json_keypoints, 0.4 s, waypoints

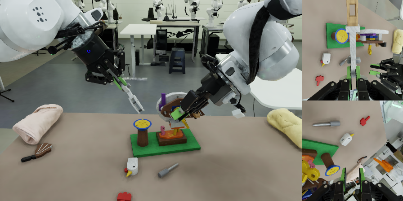R 436 -61 212, -9 69 -71, -72 45 53, 28. L 464 115 305, 34 -47 -82, 22 -80 55, 11. Camera -112 2 541, 89 4 -45, 4 -100 0
{"right": {"points": [447.3, -144.5, 297.4, 453.9, -72.1, 199.0, 419.0, -50.5, 224.3]}, "left": {"points": [423.4, 172.1, 403.1, 467.0, 103.1, 313.7, 460.4, 127.8, 296.7]}}

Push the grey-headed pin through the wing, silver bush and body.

{"right": {"points": [412.8, -93.9, 288.9, 440.7, -47.2, 179.2, 394.7, -34.4, 183.5]}, "left": {"points": [435.4, 220.1, 395.6, 483.1, 154.3, 306.8, 480.9, 170.7, 295.6]}}
